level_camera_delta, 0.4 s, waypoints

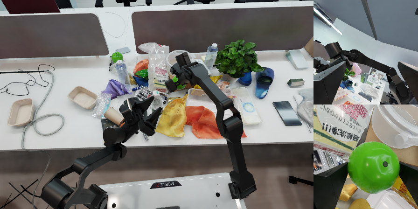R 107 735 634, -17 84 52, 87 -13 48, 74. L -18 550 365, 73 -48 50, 32 -41 -86, 85. Camera 876, -2 83 55, 100 2 0

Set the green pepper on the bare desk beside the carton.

R503539501501510478493 L500500500500500500499
